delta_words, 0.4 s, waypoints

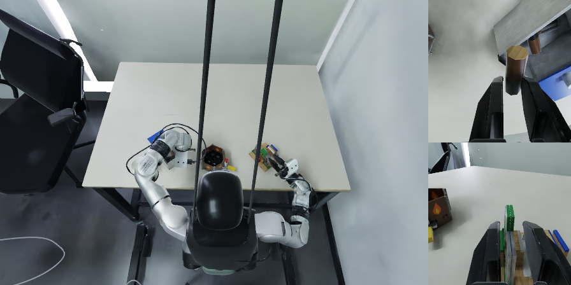R 261 926 477, -59 2 81, 81 1 59, 18. L -126 921 516, -14 93 34, -99 -14 -1, 14. Camera 1019, 1 86 51, 100 -2 0

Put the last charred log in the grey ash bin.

R right 0 tipaway 0 close 1 L left 45 down 10 away 4 ccw 4 close 6
